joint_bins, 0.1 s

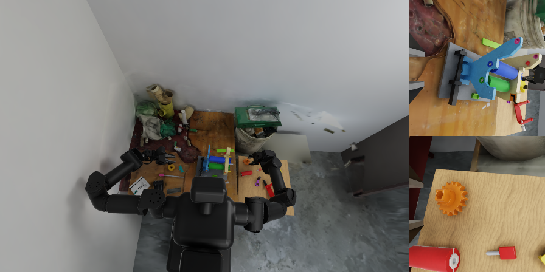R joints -23 -47 26 -75 -161 11 -75, 447 -336 59, 5 39 -92, -97 -19 -14, 39. L joints -77 93 -101 -118 47 1 -44, 339 251 221, 15 -76 -63, -98 -20 0, 30. Camera -85 14 1424, 47 2 -88, 9 -100 2

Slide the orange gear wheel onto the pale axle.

126 129 129 129 128 127 128 92 128 128 128 128 128 128 128 73
